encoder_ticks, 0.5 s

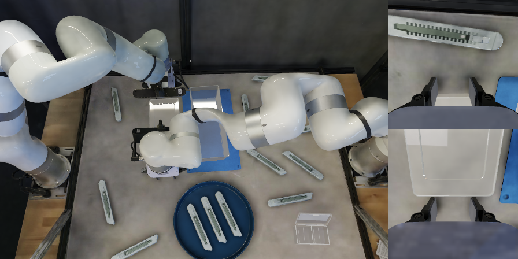R joints 7 60 -6 122 2 62 92, -28 153 13, 4 0 -100, 4 -100 0, 50. L joints 19 23 19 54 -18 33 141, 293 166 13, -3 0 -100, 4 -100 0, 50. Camera -323 60 978, 43 -1 -90, -3 -100 -1
2124,2727,1983,3437,2070,2748,3094,50,2262,2305,2261,2664,1841,2418,3655,50

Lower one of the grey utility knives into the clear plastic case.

2131,2699,1985,3437,2069,2777,3098,50,2262,2287,2289,2687,1854,2462,3593,44
